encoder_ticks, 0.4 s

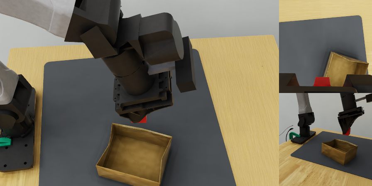R joints -12 77 56 -48 -1 -3, 251 -52 105, 36 -6 -93, -15 -99 1, 27. Camera 211 -398 683, 8 56 -83, 99 -14 0
1915,2919,2681,1503,2040,2013,27

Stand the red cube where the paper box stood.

2050,2881,2628,1494,2030,2006,21
